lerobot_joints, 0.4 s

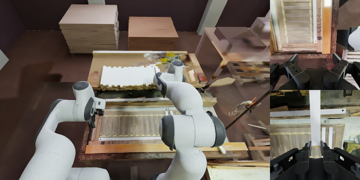R joints 44 7 -51 -119 7 123 -55, 557 -282 258, 0 0 -100, 0 -100 0, 22. L joints -1 -40 0 -153 0 112 44, 328 225 315, -2 0 -100, -100 0 2, 85. Camera -87 0 1126, 63 -3 -78, -3 -100 2
{"right_j1.pos": 44.2, "right_j2.pos": 6.9, "right_j3.pos": -50.9, "right_j4.pos": -119.2, "right_j5.pos": 6.7, "right_j6.pos": 123.3, "right_j7.pos": -55.0, "right_grip.pos": 25, "left_j1.pos": -0.8, "left_j2.pos": -40.2, "left_j3.pos": -0.3, "left_j4.pos": -152.8, "left_j5.pos": 0.2, "left_j6.pos": 111.6, "left_j7.pos": 44.1, "left_grip.pos": 100}

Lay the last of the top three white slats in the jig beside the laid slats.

{"right_j1.pos": 41.9, "right_j2.pos": -18.7, "right_j3.pos": -47.4, "right_j4.pos": -139.1, "right_j5.pos": -16.6, "right_j6.pos": 125.2, "right_j7.pos": -38.9, "right_grip.pos": 12, "left_j1.pos": -0.8, "left_j2.pos": -40.2, "left_j3.pos": -0.3, "left_j4.pos": -152.8, "left_j5.pos": 0.2, "left_j6.pos": 111.6, "left_j7.pos": 44.1, "left_grip.pos": 100}
